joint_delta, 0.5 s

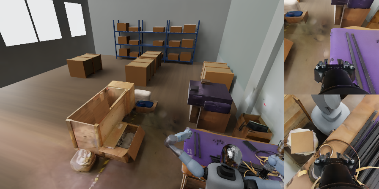R joints -52 -28 7 108 26 37 -72, 266 -425 84, -16 20 -97, 77 64 1, 28. L joints -66 -34 102 -98 -139 31 -39, 623 311 115, 57 -1 -82, 1 -100 1, 42. Camera -922 442 1565, 84 27 -47, 31 -95 0

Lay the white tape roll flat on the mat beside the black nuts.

R474551482513424469543499 L500500500500500500500501
